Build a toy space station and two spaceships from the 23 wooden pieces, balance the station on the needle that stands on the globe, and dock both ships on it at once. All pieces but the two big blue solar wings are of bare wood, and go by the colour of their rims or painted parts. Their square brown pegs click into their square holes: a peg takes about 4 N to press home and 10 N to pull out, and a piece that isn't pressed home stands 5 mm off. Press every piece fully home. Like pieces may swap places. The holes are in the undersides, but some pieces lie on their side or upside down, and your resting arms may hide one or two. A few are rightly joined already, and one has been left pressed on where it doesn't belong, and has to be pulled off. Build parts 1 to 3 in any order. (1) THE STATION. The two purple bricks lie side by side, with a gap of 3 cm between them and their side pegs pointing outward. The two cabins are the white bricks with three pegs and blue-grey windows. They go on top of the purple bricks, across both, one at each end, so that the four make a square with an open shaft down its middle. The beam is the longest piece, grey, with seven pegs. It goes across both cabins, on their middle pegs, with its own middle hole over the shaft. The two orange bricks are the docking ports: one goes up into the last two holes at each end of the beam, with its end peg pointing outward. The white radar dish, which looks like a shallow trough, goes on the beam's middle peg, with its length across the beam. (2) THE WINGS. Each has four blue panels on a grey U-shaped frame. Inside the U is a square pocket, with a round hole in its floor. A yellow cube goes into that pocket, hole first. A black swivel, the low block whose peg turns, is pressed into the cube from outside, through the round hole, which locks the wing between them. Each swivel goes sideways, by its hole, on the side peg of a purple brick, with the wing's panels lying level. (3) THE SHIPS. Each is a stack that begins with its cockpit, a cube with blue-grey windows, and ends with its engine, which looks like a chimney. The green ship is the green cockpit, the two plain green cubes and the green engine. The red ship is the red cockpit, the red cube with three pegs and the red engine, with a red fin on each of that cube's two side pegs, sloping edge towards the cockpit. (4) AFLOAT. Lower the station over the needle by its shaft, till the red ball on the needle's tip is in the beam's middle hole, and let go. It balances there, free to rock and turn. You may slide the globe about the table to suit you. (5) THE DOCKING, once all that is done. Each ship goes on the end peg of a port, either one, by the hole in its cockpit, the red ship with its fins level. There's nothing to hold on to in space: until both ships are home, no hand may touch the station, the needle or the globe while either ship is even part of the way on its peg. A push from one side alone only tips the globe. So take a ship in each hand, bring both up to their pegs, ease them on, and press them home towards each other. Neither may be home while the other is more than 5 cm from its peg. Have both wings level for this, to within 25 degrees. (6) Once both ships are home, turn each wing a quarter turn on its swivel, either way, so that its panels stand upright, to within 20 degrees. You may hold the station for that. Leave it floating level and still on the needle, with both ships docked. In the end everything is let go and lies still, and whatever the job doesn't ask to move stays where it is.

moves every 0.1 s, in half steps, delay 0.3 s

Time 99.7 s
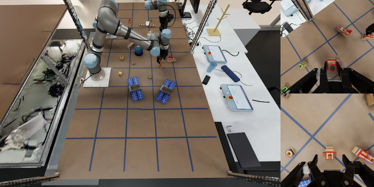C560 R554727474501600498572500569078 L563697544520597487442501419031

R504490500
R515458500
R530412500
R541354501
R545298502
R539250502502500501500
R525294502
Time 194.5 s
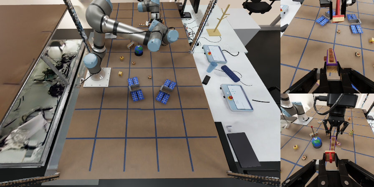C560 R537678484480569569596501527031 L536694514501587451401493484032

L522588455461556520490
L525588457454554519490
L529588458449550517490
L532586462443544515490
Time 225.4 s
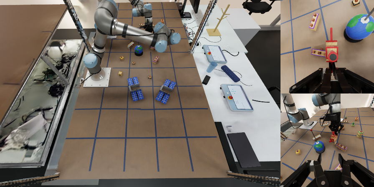C560 R535686496466563570593513534056 L528723558510595471404517523006

L469522615533556505494
L471518603527550508494
L473514587523544508494
L479510569518536508494
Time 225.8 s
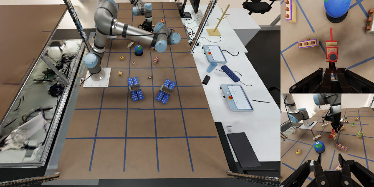C560 R535686496466563570593513534056 L525727574506599486414512550006

L483508549513526506494
L488504532509516504494
L492502518506510502494
L495502511
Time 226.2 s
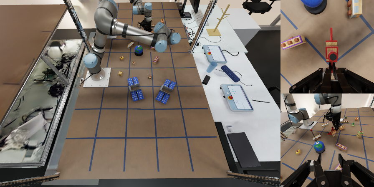C560 R535686496466563570593513534056 L522729585501600496425504566006

L496500505
L497500503
hold
hold
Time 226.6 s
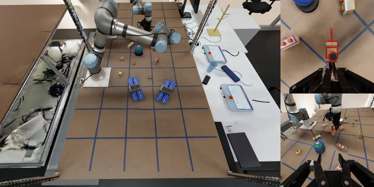C560 R535686496466563570593513534056 L521729588500600499429501570006

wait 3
L500504500
L500508500
L500510500
L503512499
L503510499
L501510498
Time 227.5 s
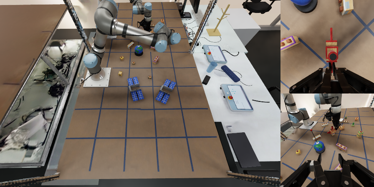C560 R535686496466563570593513534056 L520729588499600499429500571006

L500510500
L500510500
L500510500
L500512500
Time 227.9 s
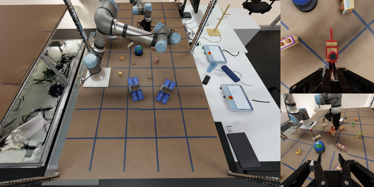C560 R535686496466563570593513534056 L520730588500600499429500571006

L500512500
L501512498
L501512498
L501510498
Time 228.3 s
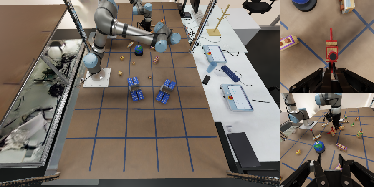C560 R535686496466563570593513534056 L520731588500600499429500571006

L501510498
L501508498
L500508500
L500508500
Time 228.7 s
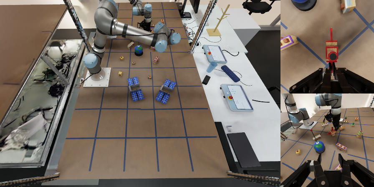C560 R535686496466563570593513534056 L520732588500600499429500571006

L500506500
L500504500
hold
hold
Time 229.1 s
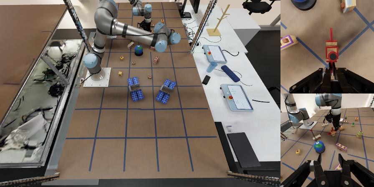C560 R535686496466563570593513534056 L520733588500600499429500571006

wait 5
L501500498497500501524
L501500498499500502524
L500500500500500500524
L500500500500500500524
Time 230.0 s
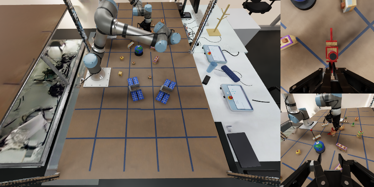C560 R535686496466563570593513534056 L520733588499600499429500571006

L500500500500500500516
hold
hold
hold
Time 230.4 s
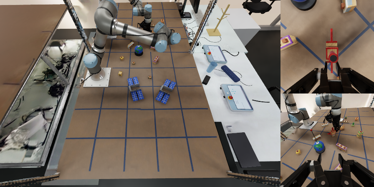C560 R535686496466563570593513534056 L520734588499600498429500571029

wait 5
L502464501
L502430501
L502428501500500500527
L502440501500500500527
L500462500500500500527
L500478500500500500527
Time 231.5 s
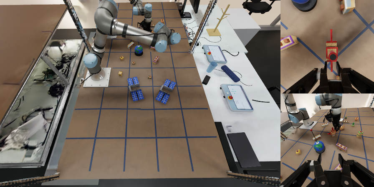C560 R535686496466563570593513534056 L520731588499600498429500571030

L500488500500500500516
L500494500
hold
hold
